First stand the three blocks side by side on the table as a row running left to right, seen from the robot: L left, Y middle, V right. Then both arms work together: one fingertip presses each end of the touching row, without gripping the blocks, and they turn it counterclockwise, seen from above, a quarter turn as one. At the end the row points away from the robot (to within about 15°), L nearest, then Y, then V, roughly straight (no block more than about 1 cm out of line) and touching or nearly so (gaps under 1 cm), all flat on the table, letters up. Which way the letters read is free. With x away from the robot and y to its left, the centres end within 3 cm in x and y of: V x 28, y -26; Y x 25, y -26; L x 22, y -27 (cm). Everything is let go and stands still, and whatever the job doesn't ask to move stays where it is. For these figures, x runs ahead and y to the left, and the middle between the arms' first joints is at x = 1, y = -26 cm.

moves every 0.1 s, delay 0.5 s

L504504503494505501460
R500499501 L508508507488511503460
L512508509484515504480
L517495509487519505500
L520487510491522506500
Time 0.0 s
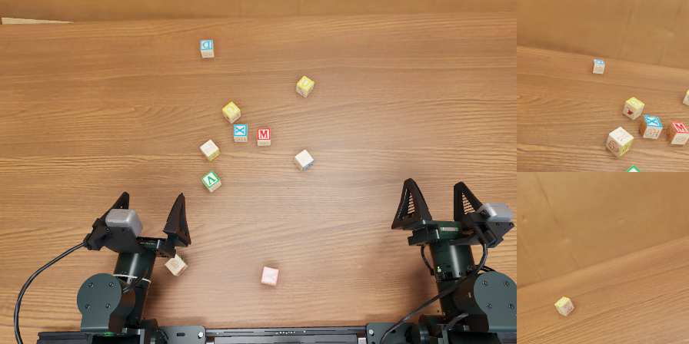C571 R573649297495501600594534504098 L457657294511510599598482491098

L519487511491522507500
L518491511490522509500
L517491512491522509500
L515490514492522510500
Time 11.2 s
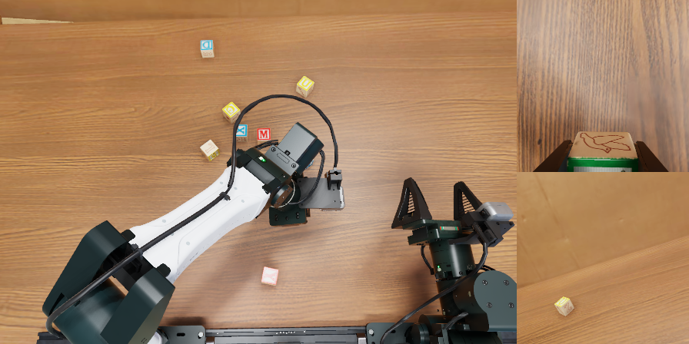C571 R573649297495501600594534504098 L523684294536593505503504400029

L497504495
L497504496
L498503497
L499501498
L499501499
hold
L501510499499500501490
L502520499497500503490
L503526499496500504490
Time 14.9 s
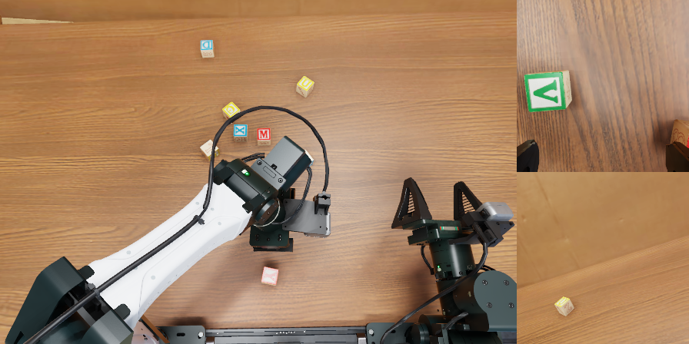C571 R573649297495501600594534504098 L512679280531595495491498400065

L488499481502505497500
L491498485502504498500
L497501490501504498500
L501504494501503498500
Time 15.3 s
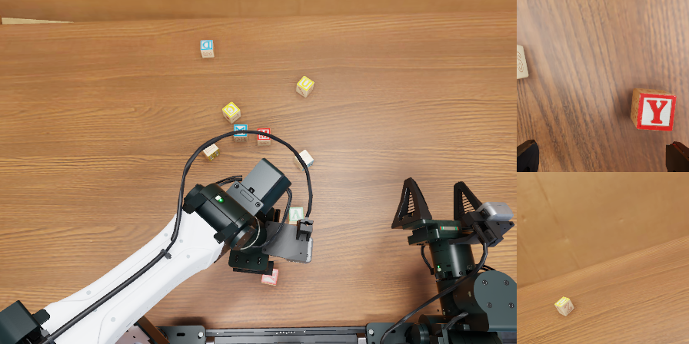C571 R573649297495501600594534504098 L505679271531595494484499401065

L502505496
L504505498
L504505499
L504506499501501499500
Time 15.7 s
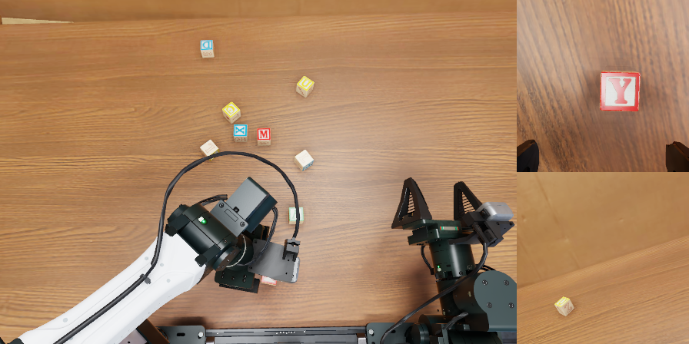C571 R573649297495501600594534504098 L501680266532595493480499402065

L503506499
L502503499
hold
hold
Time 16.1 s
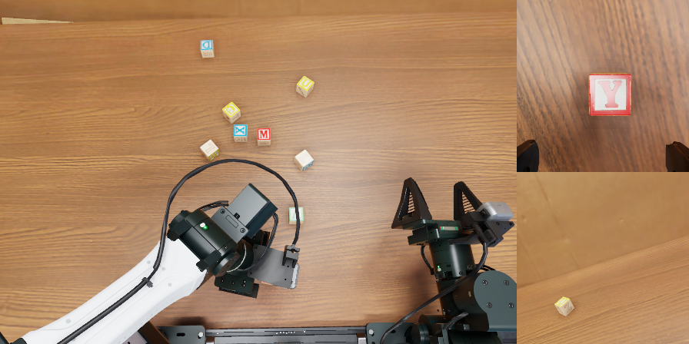C571 R573649297495501600594534504098 L502682265532594493478500402065

hold
hold
L501512496499499501500
L500525491498498502500
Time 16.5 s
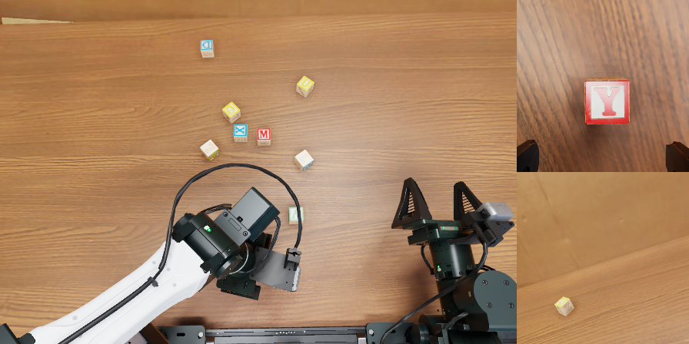C571 R573649297495501600594534504098 L502684264532594492477500403065

L500532489497498504500
L501531492498497504500
L504523497500497502500
L504518500500497502500
L503511502501497502500
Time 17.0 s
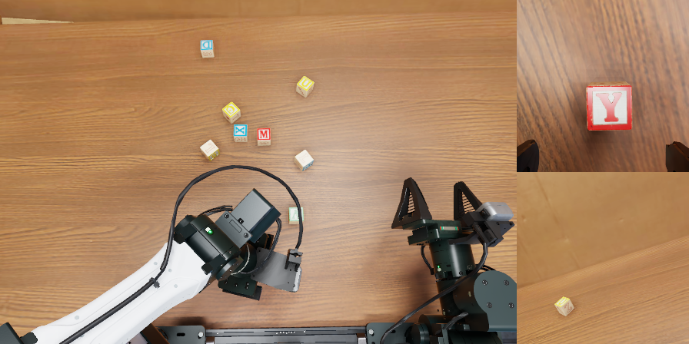C571 R573649297495501600594534504098 L503687263533594492476500403065

L503507504
L501502504502498501460
L500501505502499500460
L500500504502499500470
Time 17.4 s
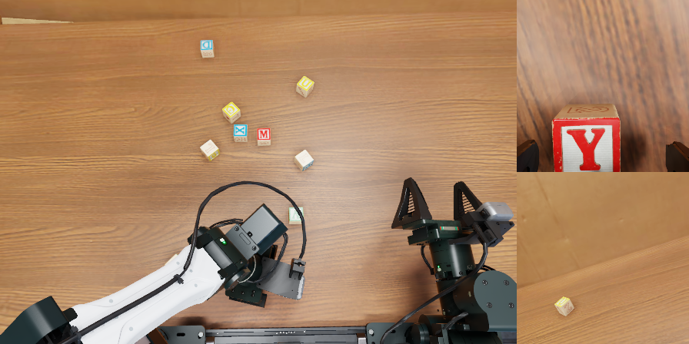C571 R573649297495501600594534504098 L505696261532594491477498403065

L499500504502499501484
L498500503502499501485
L498500503502499501486
L505479509505499498490
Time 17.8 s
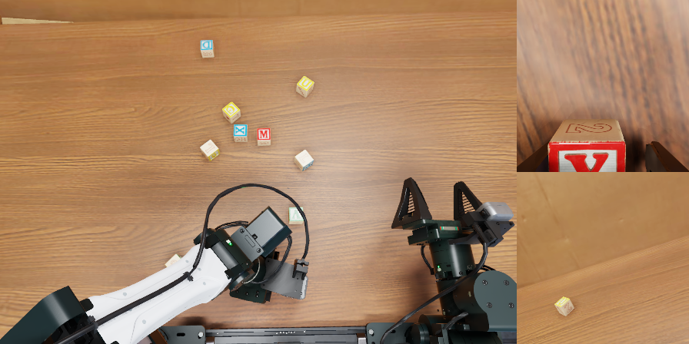C571 R573649297495501600594534504098 L507697261532594491478498402030

L511458514507499494490
L514436519509497492490
L518422525511495489490
L511441535507492493490
L504464544503490498490
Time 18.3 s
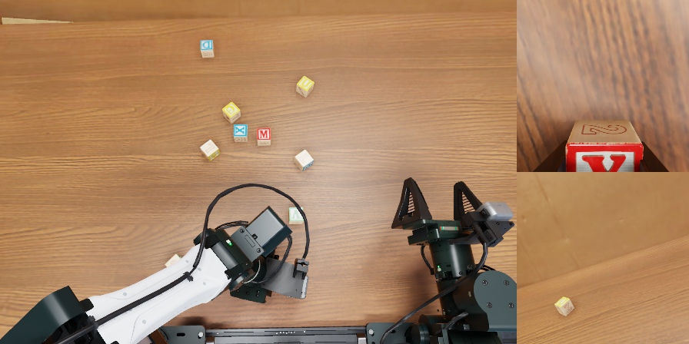C571 R573649297495501600594534504098 L506697261532594491478498402029

L497482548499489501490
L496490548500491501490
L497492549502493499490
L498492546503494498490
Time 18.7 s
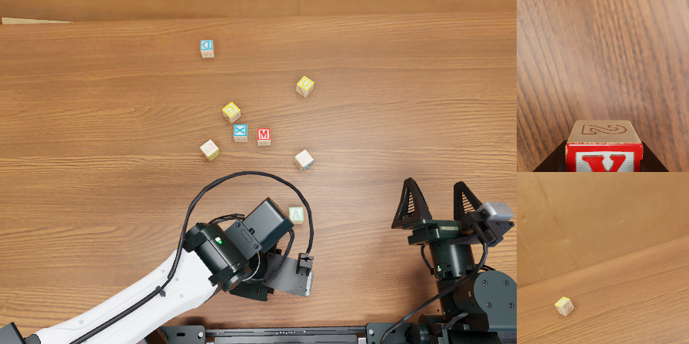C571 R573649297495501600594534504098 L509679264537593496481504402029

L502497541503495498490
L505501535503496497490
L508502532503497497490
L507500528503497497490
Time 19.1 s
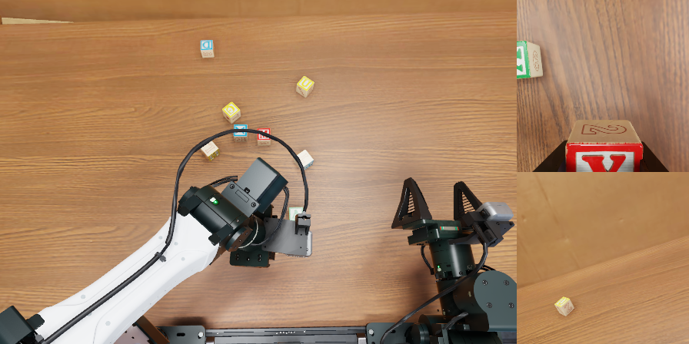C571 R573649297495501600594534504098 L507678279535594499494501400029

L506495523503498497490
L507495517503499497490
L508496514503499497490
L509498512503500498490
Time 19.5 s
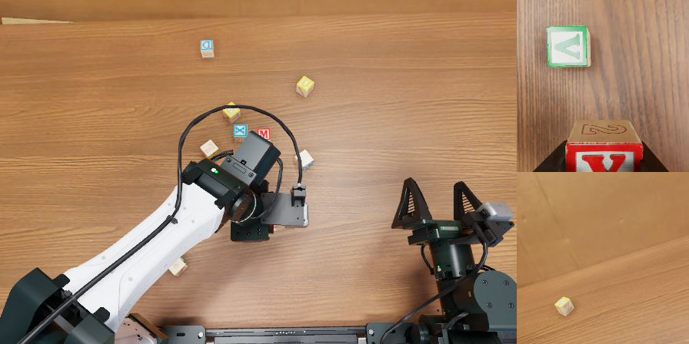C571 R573649297495501600594534504098 L506681287534594500500500400029

L508499509502500498490
L508500508
L508501507
L507502505
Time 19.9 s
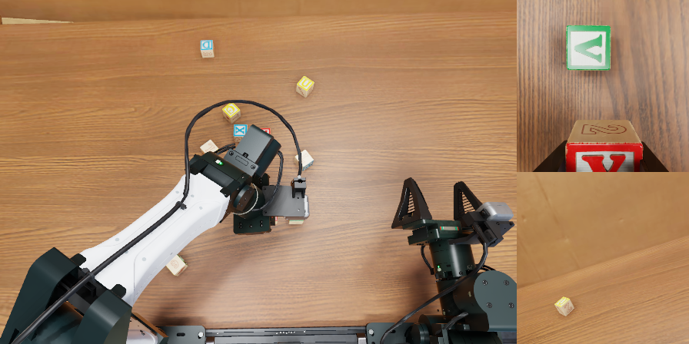C571 R573649297495501600594534504098 L507683290534594501501501400029

L505501503
L503500503
L502500502
L502500502
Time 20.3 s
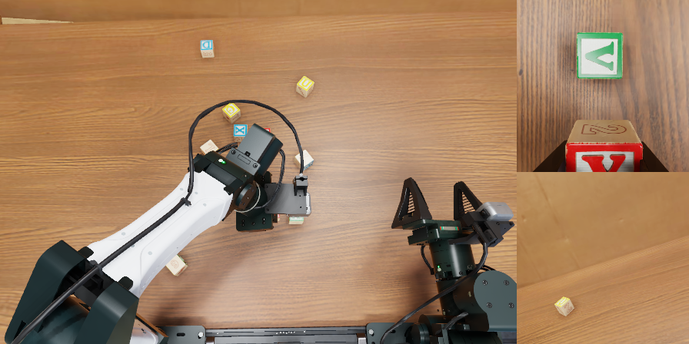C571 R573649297495501600594534504098 L509685292535594502501502400029

L502499502
L502499502
L502499502
L502499502
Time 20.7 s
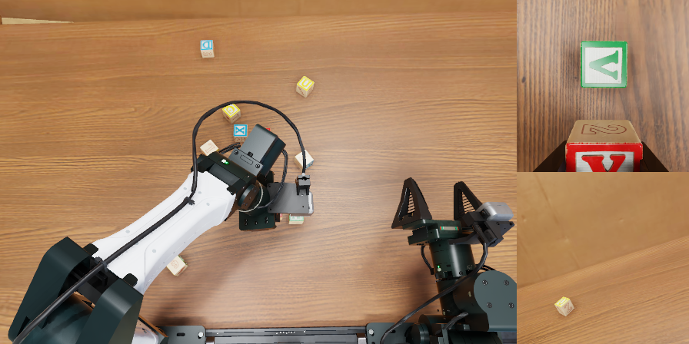C571 R573649297495501600594534504098 L510685292536593503502502400029

L502499502
L501499503
L501499503
L501498503
L502498503
L502498503
L501498503
L501497503
L502497503
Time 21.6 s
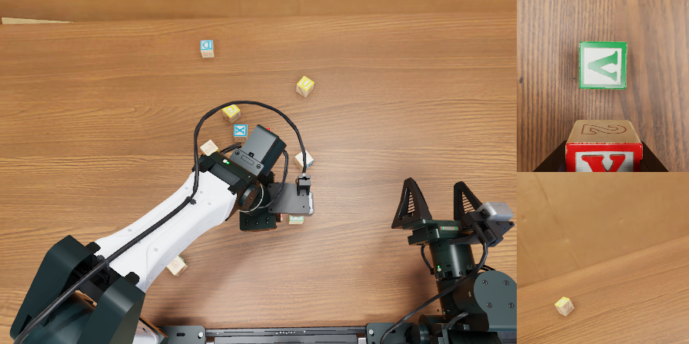C571 R573649297495501600594534504098 L509686292535594502502501400029

L501497503
L501497503
L502497503
L501497503
L501497503
L502497503
L502497503
L502497503
L499507504499499501490
L497517506498498503490
L498522505497499504490
L499522503497500504490
L504516503
L508511504
L509506504502500500490
L509503505503499500490
L506501505503499500490
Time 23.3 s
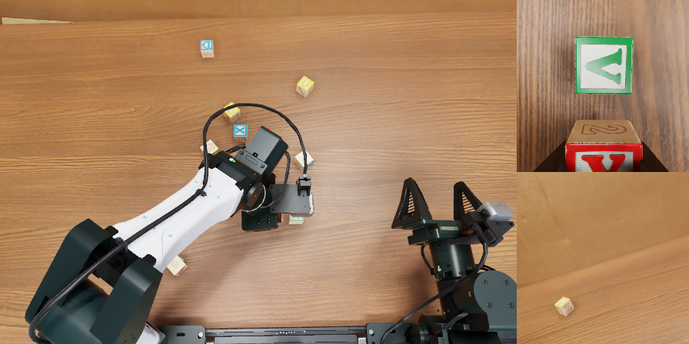C571 R573649297495501600594534504098 L510692292532595498502497400029

L503501504
L500501504502499501538
L499500505502499502538
L499500504502499502522
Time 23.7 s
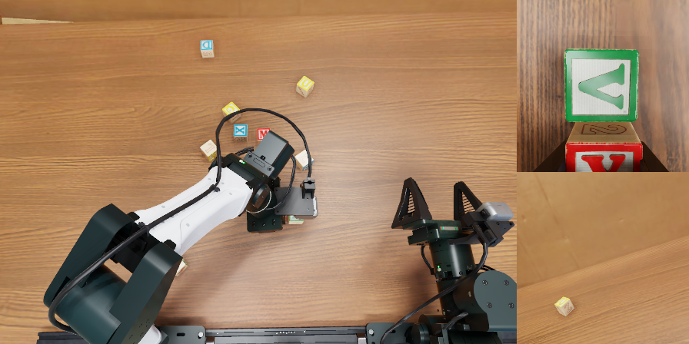C571 R573649297495501600594534504098 L512696292533594498502497400029

L498500504
L498500504
L498500504
L502480509504500499500
